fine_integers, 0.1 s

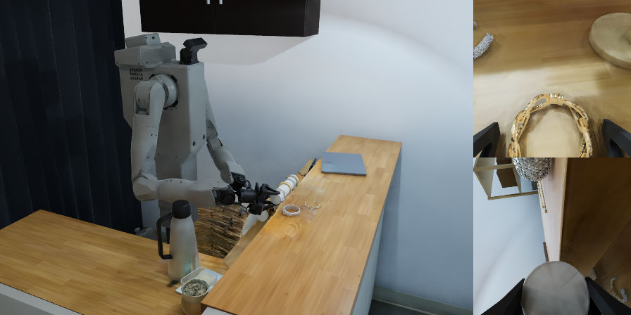R 636 -315 210, 87 48 -14, -18 3 -98, 49. L 539 -85 16, 82 -18 -54, -21 -98 0, 88. Base. Head 0 40. Camera 1034 -1834 960, -33 88 -34, 94 35 0
63615,-31491,20985,-14645,9843,-7008,4932,53939,-8471,1638,26596,-2886,14491,8768,0,0,0,0,6967

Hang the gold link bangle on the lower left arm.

63625,-31502,20970,-14649,9859,-7005,4454,54430,-8578,1381,26600,-2752,14505,8938,-15,-6,6,0,6967
